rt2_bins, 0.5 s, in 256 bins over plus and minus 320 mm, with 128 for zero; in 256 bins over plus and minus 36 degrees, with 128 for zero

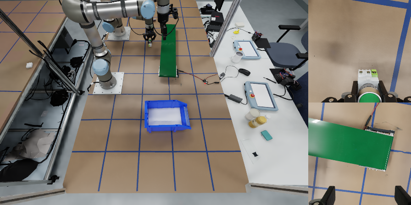R 488 -199 358, 7 -3 -100, 14 -99 4, 87. L 368 137 57, -1 0 -100, -98 -18 1, 31. Camera 428 -1110 986, -1 48 -88, 100 0 -1

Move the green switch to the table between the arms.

0 128 128 128 128 128 128 1 110 106 127 128 129 110 255
